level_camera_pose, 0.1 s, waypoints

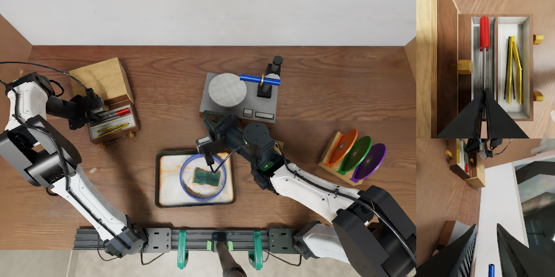R -5 595 275, -72 20 67, -2 -97 26, 33. L -398 733 337, 40 90 14, 34 0 -94, 5. Camera 786, 0 94 34, 100 0 0
R499649319428520567498403526033 L400683334540590514534500406005

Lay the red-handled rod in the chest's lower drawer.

R499649319428519566498403526036 L401684335541590515534500406000
